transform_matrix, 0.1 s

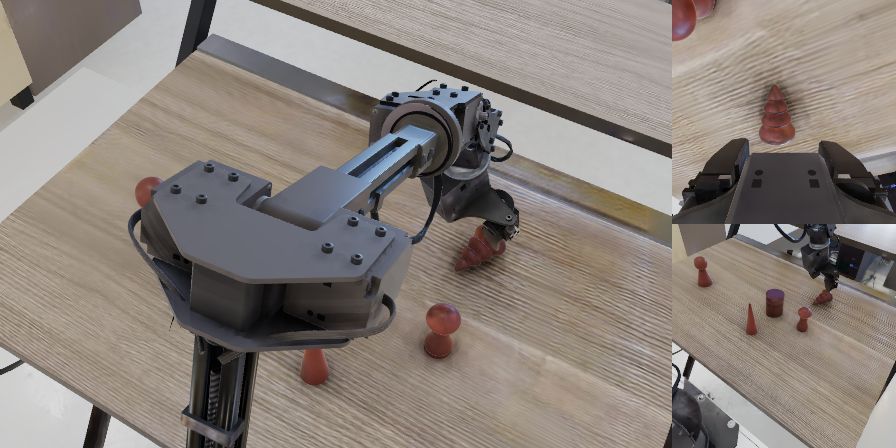R 414 -4 66, 31 -12 -94, 40 92 1, 49. Camera -27 -108 585, 55 31 -78, 49 -87 0
matrix: -0.864 0.398 0.308 0.414 0.379 0.917 -0.123 -0.004 -0.332 0.011 -0.943 0.066; gripper: 0.049

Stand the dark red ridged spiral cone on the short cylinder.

matrix: -0.871 0.385 0.306 0.415 0.363 0.923 -0.129 -0.010 -0.332 -0.001 -0.943 0.060; gripper: 0.050
